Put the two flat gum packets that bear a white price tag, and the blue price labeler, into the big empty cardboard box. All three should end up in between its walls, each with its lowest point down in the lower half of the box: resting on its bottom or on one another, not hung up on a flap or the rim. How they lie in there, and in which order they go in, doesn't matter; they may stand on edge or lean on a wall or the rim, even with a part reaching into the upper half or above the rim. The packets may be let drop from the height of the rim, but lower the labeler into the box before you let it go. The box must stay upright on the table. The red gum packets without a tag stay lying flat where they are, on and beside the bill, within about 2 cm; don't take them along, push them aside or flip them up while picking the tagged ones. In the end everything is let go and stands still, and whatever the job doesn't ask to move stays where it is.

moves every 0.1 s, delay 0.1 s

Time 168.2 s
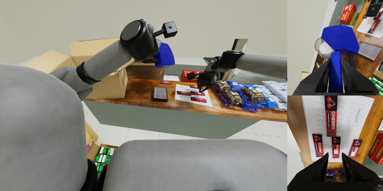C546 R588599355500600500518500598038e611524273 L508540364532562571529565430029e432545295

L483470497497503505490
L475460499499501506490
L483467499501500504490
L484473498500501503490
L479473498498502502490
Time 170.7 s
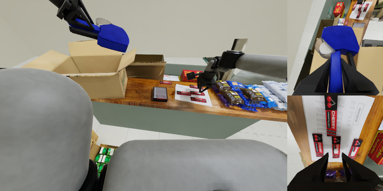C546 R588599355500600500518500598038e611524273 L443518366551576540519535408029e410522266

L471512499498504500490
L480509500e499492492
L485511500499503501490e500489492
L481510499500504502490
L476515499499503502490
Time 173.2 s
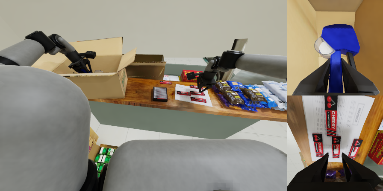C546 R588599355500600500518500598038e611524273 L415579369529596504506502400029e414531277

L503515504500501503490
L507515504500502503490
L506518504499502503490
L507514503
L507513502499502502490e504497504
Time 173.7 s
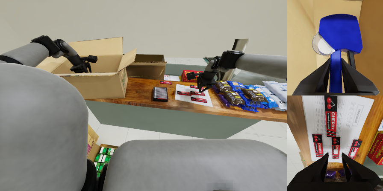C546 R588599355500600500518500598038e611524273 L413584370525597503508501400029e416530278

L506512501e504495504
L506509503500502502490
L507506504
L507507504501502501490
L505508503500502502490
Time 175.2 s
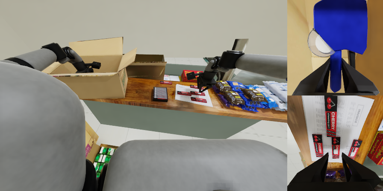C546 R588599355500600500518500598038e612524273 L414592370521598500508498400029e418530281

L501496501
L500497501
L500497501
L499498500
hold
L499498500
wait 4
L500499500500499500519
L500499500500499500519
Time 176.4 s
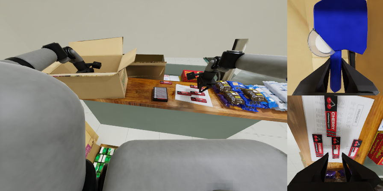C546 R588599355500600500518500598038e612524273 L414592370521598500507498400037e418529281

L500499500500500500517
hold
L500502499
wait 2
L498485498502501499500
L497469498505503497500
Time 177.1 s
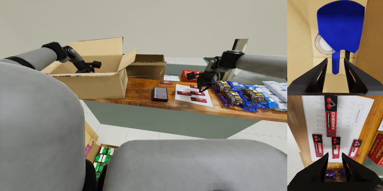C546 R588599355500600500518500598038e612524273 L415591370522598501507499400046e417528279

L491454498508503497500
L485446498509501498500
L479445494510499499500
L476445492511498499500
L472445488512496499500
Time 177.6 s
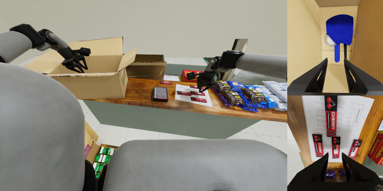C546 R588599355500600500518500598038e612524273 L408567368527595515506514401046e415520271

L471445486513496499500
L471447482513496499500
L471448480513496499500
L472449477513496499500
L473449475514496499500
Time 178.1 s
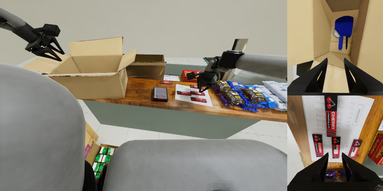C546 R588599355500600500518500598038e612524273 L393540358528587540514538409046e413509255

L473450472514495499500
L473451471513495499500
L484472482507497500500
L493490493
hold
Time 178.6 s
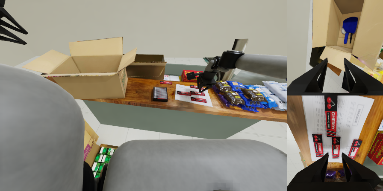C546 R588599356500600500518500598038e612524273 L384524349526580554519551416046e414503245

L501503501
hold
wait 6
R501501500
R501505500
R501505501
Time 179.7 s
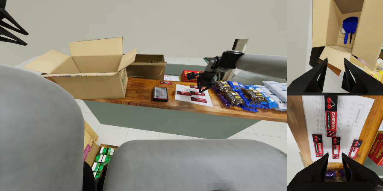C546 R588600355500600500518500598038e612525273 L385525349526580554519550416046e414503245

R501505501
R501506502501500501500
R501506502
R501506501
R501505502
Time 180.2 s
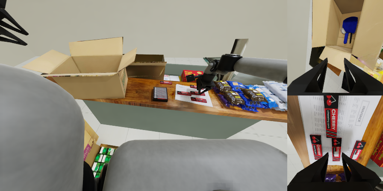C546 R589603355499600500518500598038e612526273 L385525349526580554519550416046e414503245

R500504502
R500505502
R500506502
R499508501
R499508501
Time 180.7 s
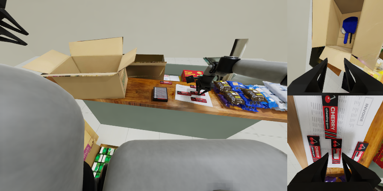C546 R588606355499600500518500598038e612527274 L385525349526580554519550416046e414503245

R500507502
R501507502
R500507501
R500500500
R500500500
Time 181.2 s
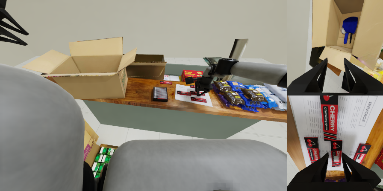C546 R588607356499600500518500598038e612528274 L385525350526580554519550416046e414503245

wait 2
R500499500
R500497500
R501497500
R501497500
R500497500500500500462
R500497500500500500462
R500498500500500500475
R500498500500500500476
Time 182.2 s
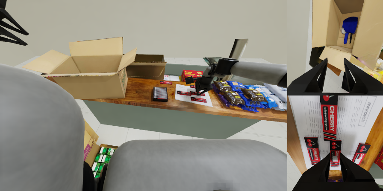C546 R588607356499600501518500598026e612528274 L385525349526580554519550416046e414503245

R500498500500500500476
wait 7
R502484500
R503468500
R489457505502499502490
R472454511503499505490
R456458512503498507490
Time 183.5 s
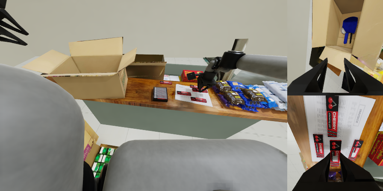C546 R585595356496600501518500598025e611524274 L385525350526580554519550416046e414503245

R449461513503498507490
R446462511502497507490
R447461512503497507490
R447461511503498507490
R446461510503498507490
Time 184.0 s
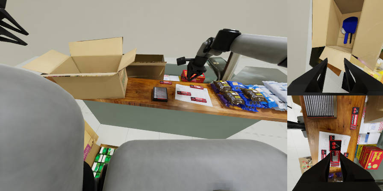C546 R561578361485599504516498599025e606521281 L385525350526580554519550416046e414503245

R446461509503497508490
R447460508503497508490
R449461507502498507490e477486518
R448461507502498507490e475484518
R447459507504498507490
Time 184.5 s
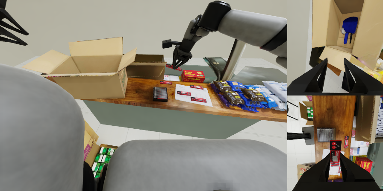C546 R533558365471595507512496599025e595518291 L385525350526580554519550416046e414503245

R446461506504498507490
R446462505504498507490
R446462504504498508490
R444463503503498508490
R445465503503498507490e464486513
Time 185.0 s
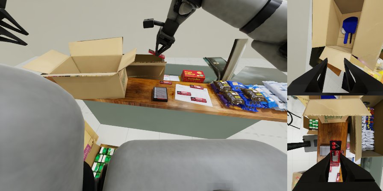C546 R510543367460591511511493599025e583514298 L385525350526580554519550416046e414503245

R450471501503498506490e468488510
R458476499503499505490
R463481500502499505490
R474486501501500504490
R472489501501500504490
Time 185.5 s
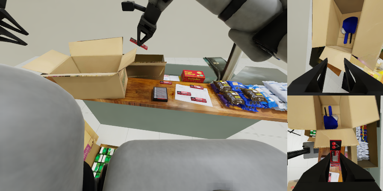C546 R490533367452587513509491599025e569512303 L385525350526580554519550416046e414503245

R467490502502500505490
R459491500502499505490
R470494499501499504490
R472501500501499504490
R469504503501500505490
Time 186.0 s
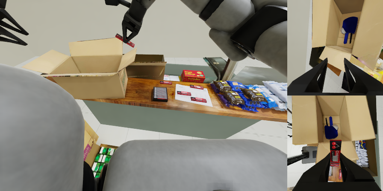C546 R476530367446583515508488599025e560514306 L385525349526580554519550416046e414503245

R463510501500499505490
R472507499500499504490
R475509500500500504490
R473514503500500505490
R468521501499499505490
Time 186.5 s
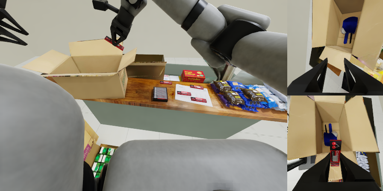C546 R462536368441579515509487599025e552520309 L385525350526580554519550416046e414503245

R475514499500499504490
R478516500500500503490
R478523501500500504490
R475529500500499504490
R482522500500499503490
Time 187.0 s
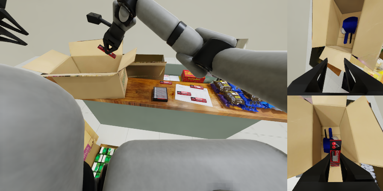C546 R450548368436575515509488599026e545530310 L385525350526580554519550416046e414503245

R486516500500500503490
R489515500
R490516500499500503490
R491513500
R493510501
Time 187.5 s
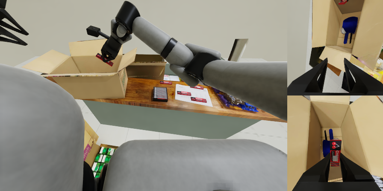C546 R446555368433573515509488599026e543536311 L385525350526580554519550416046e414503245

R494508501
R494506500500500502490
R495506500
R495507500
R494505500
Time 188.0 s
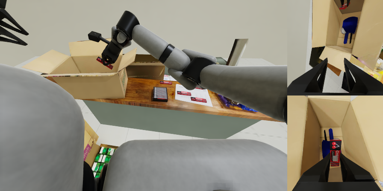C546 R444560368432572515509489599026e542539311 L385525350526580554519550416046e414503245

R495502500
R497501501
R498500501
R498499500
R498499500
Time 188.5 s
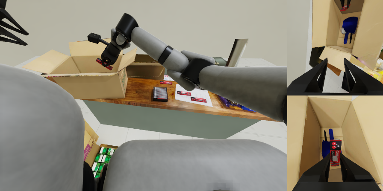C546 R443560368432572515509489599026e542540311 L385525350526580554519550416046e414503245

R498499500
R498499500
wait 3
R500499500501500501520
R500499500501500501520
R500499499500499500517
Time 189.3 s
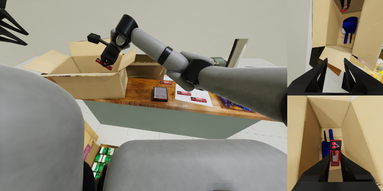C546 R443561368431571515509488599041e541540311 L385525350526580554519550416046e414503245

hold
hold
hold
hold
R518483504499501498500
